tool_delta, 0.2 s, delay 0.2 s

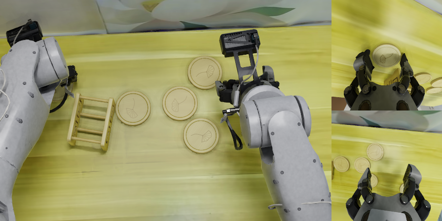R 152 1065 307, -9 85 52, 99 1 17, 94. L -241 1153 328, -7 99 15, 92 0 38, 76. Camera 1163, 0 97 23, 100 0 0

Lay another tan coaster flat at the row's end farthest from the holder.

R500500500500500500501 L500501502500501500519
